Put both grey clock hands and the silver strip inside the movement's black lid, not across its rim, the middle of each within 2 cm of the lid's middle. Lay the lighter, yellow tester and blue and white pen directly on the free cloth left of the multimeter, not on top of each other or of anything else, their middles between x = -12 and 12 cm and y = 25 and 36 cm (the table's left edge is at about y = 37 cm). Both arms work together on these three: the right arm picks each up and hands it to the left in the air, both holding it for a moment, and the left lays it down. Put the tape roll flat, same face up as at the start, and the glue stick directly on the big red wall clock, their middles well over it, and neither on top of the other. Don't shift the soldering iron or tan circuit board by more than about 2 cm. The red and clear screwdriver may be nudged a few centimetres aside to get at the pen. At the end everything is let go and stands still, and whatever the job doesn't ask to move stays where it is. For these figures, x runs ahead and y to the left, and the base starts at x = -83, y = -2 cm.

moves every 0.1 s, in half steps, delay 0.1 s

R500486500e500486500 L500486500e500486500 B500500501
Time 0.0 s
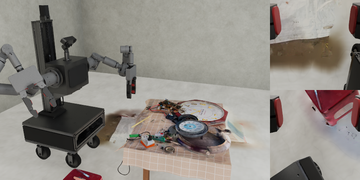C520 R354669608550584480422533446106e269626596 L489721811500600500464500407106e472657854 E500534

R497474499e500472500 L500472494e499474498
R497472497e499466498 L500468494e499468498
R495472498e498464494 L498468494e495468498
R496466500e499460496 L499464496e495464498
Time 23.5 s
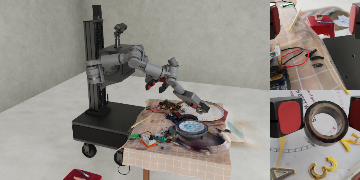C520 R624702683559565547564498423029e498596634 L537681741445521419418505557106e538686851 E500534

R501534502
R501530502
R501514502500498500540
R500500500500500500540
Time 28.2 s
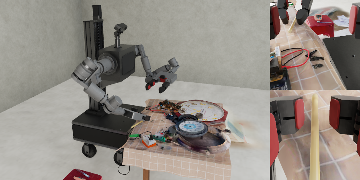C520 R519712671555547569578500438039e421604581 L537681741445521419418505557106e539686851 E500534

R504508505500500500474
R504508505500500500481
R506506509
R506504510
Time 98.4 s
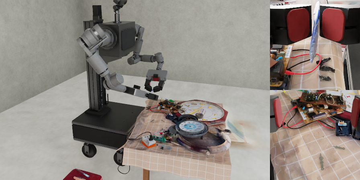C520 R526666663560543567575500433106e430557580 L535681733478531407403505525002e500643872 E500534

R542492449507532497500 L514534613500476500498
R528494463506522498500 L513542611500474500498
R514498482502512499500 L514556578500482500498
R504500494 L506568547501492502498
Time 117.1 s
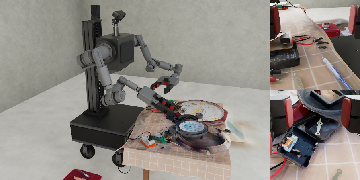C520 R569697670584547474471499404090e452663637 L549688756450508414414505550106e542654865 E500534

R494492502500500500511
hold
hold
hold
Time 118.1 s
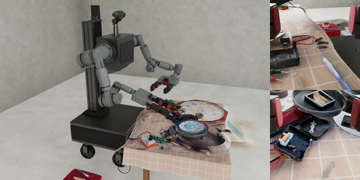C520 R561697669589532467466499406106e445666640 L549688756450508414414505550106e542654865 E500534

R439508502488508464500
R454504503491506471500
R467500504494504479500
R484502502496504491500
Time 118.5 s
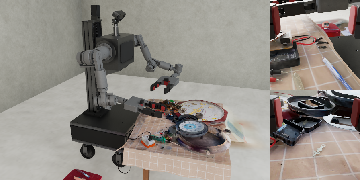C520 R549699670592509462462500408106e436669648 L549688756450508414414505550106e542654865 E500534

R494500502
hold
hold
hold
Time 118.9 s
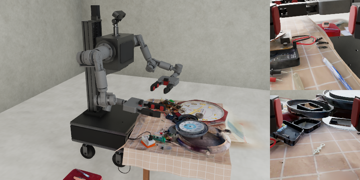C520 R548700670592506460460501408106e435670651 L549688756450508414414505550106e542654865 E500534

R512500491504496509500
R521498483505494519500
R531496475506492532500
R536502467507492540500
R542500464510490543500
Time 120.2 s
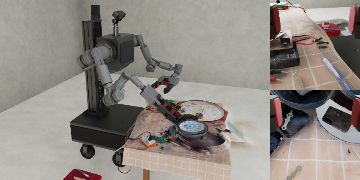C520 R568701654573564477476493403106e456658627 L549688756450508414414505550106e542654865 E500534

R504502500
R500500500
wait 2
R503512503
R505522507
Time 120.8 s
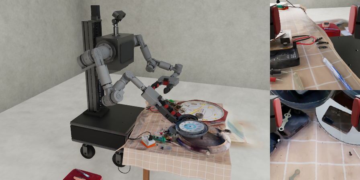C520 R569703654573564477476492403106e454660628 L549688756450508414414505550106e542654865 E500534

R505522507e474518521
R504520505e469522525
R501516504
R500512500
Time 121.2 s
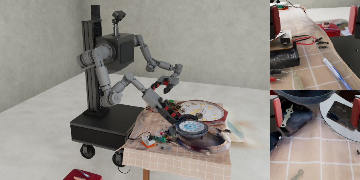C520 R570707656573565477476493403106e450663632 L549688756450508414414505550106e542654865 E500534

R498508494
R496504491e472514511
R496504489e469516514
R494504490
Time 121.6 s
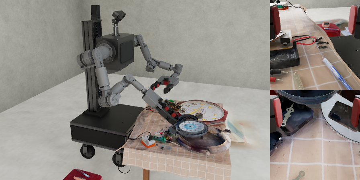C520 R571708656574564478477493403106e448664633 L549688756450508414414505550106e542654865 E500534

R490488495
R487472501
R488466502e496506519
R490466502e494508524
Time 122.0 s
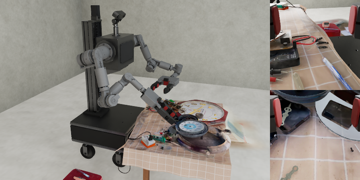C520 R568706654573564477477493403106e446665633 L549688756450508414414505550106e542654865 E500534

R482480509500502489500
R476494516497506480500
R466498528492508469500
R458492536491508461500
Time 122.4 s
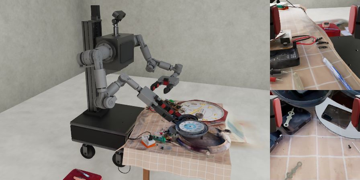C520 R564701656579556474472494404106e438668638 L549688756450508414414505550106e542654865 E500534

R456490541490508459500
R455490543490508457500
R455490539490508457500e477504539
R455496539491508461500e498506556
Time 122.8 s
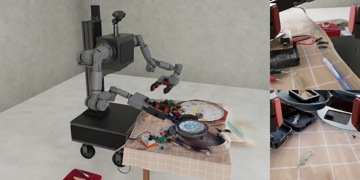C520 R555700663589527465464497407106e422670643 L549688756450508414414505550106e542654865 E500534

R467488530494506468500
R477490524495504476500
R490494513498504488500
R498496505
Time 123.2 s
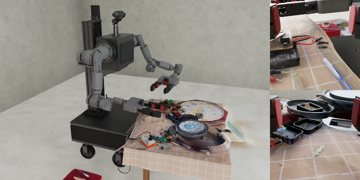C520 R548699670592507461460501408106e422670653 L549688756450508414414505550106e542654865 E500534

hold
hold
hold
R502520495
R508538493
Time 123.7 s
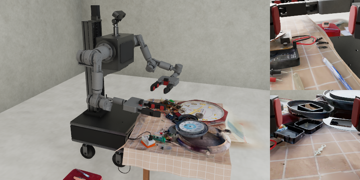C520 R548699670591506460460501408106e423670655 L549688756450508414414505550106e542654865 E500534

R510546492
R508546493
R504536494
R503526497
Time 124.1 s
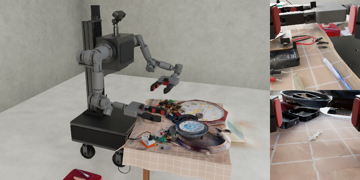C520 R549708668591506459459501409106e425670657 L549688756450508414414505550106e542654865 E500534

R503520501
R503518501
R501512502
R500506500
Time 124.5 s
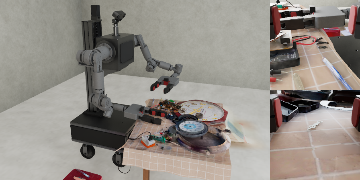C520 R550713668591506459459501409106e426670659 L549688756450508414414505550106e542654865 E500534

R500504500
R500504500
R501502502499500498460
R500502500499500498460
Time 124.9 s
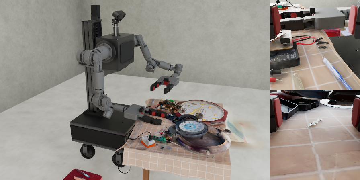C520 R550713667591506459459501409106e427670660 L549688756450508414414505550106e542654865 E500534

R500502500500500500460
R501502502500500500460
R501500502500500500482
R500500500500500500475
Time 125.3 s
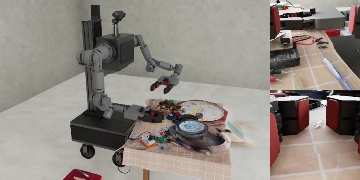C520 R550713668591505460459501409018e427670661 L549688756450508414414505550106e542654865 E500534

hold
hold
R500492500
R500482500
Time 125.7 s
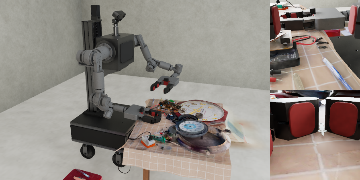C520 R550714668591505460459501409002e427670661 L549688756450508414414505550106e542654865 E500534

R500472500
R500468500
R499466498
R499464498
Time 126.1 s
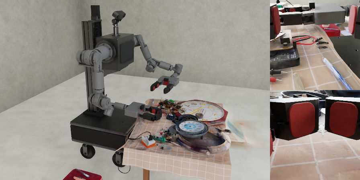C520 R551707668591505459459502409002e426670658 L549688756450508414414505550106e542654865 E500534

R500478500
R499496498
hold
hold
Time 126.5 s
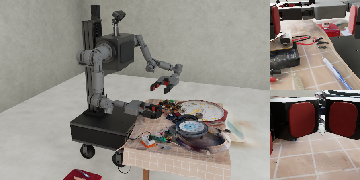C520 R551703668591505459459502409002e425670655 L549688756450508414414505550106e542654865 E500534

hold
R517498493505496513507
R534496489508494525500
R548498481511490534500
R560502477514490542500
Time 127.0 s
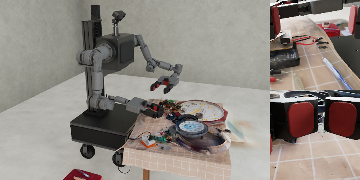C520 R553703667591514462461500408002e424670650 L549688756450508414414505550106e542654865 E500534

R570506475513490540500
R573516478514490535500
R564514492509494522500
R552514506504498509500e558492499
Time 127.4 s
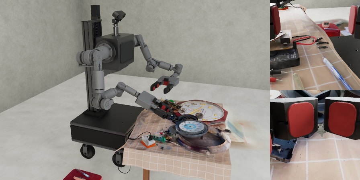C520 R568704662585544471469498405002e431669641 L549688756450508414414505550106e542654865 E500534

R546514514e547492505
R546514519
R537508513
R528506506
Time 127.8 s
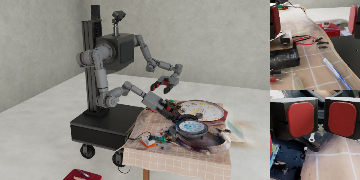C520 R579708664584547472470497405002e442668643 L549688756450508414414505550106e542654865 E500534

R522508500
R523508498
R511502500
R498496501
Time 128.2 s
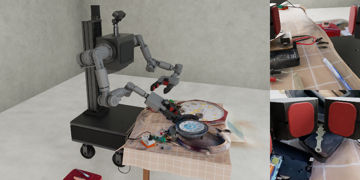C520 R583709664584547472470497405002e445667645 L549688756450508414414505550106e542654865 E500534

R463470510500500500540
R434446519500500500540
R439452515500500500540
R455460511500500500540e494500496
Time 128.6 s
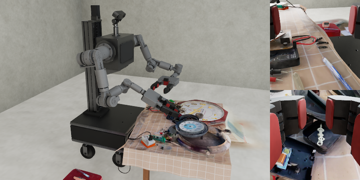C520 R576702667584547473470499405055e442668645 L549688756450508414414505550106e542654865 E500534

R474472506500500500540e505498496
R488482502500500500526
R494492502500500500509
hold
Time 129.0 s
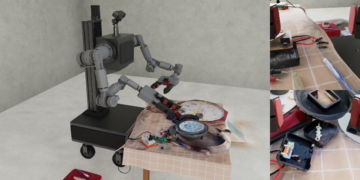C520 R571696668584547473470498405106e441668645 L549688756450508414414505550106e542654865 E500534

hold
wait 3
R491506476502500512500
R484512453502502523500
R480514443502502527500
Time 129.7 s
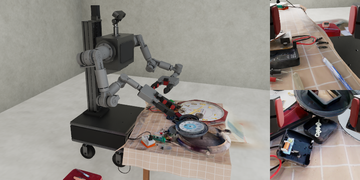C520 R569697666581552474470498404106e443668645 L549688756450508414414505550106e542654865 E500534

R478516438503502529500
R487518456502502521500
R501520476502500510500
R509522486
